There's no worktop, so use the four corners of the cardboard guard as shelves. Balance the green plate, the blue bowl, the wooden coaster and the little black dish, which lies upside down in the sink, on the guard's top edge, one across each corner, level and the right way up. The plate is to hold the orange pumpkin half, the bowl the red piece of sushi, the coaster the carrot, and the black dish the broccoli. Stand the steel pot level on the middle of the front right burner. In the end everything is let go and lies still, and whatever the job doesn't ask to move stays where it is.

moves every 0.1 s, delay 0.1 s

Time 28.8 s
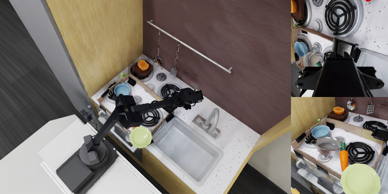C558 R535694366461587531424451542023

R468492552503472484526
R470494552503472484507
R469496552503471484500
R469499552503471485500
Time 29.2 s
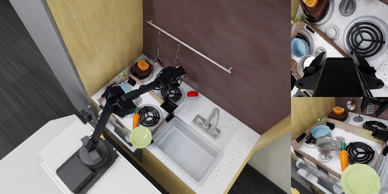C558 R523693385470593522406468507055

R469499553503472485500
R468501552503472485500
R467504551503472485500
R468504551503472485500
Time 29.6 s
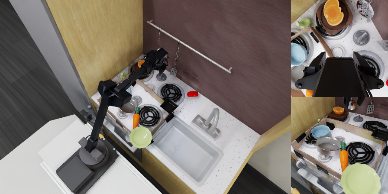C558 R514693402481597517404486474055

R472509544503477488500
R475514538502481490500
R484516524501488494500
R489515516501493496500
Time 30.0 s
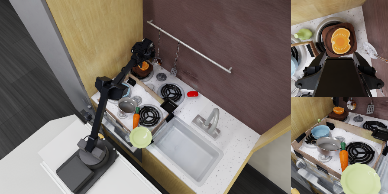C558 R503697419493598517418504443055

R495507507500497498500
R498501503
R499498502
R499497501
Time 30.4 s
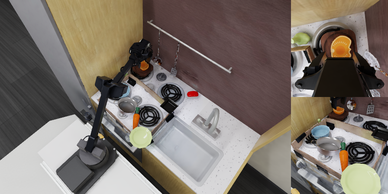C558 R501700422494598518420506440055

R499498501
R499498501
R499498501
hold
